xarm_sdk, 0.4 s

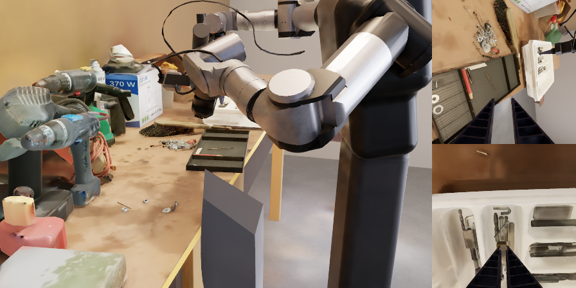R 352 -537 68, 0 0 -100, -16 -99 0, 8. L 375 -55 164, 15 -82 -56, -22 -58 79, 25. Camera 289 1148 459, 5 -95 -31, -100 -5 0
right.set_servo_cartesian([352.1, -537.3, 67.6, 180.0, 0.1, -9.3])
right.set_gripper_position(68)
left.set_servo_cartesian([374.8, -55.3, 164.4, 125.2, -15.4, 0.1])
left.set_gripper_position(208)

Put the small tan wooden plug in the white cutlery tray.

right.set_servo_cartesian([353.1, -534.7, 45.4, 179.7, 0.2, -8.8])
right.set_gripper_position(0)
left.set_servo_cartesian([374.8, -55.4, 164.4, 125.2, -15.4, 0.2])
left.set_gripper_position(212)
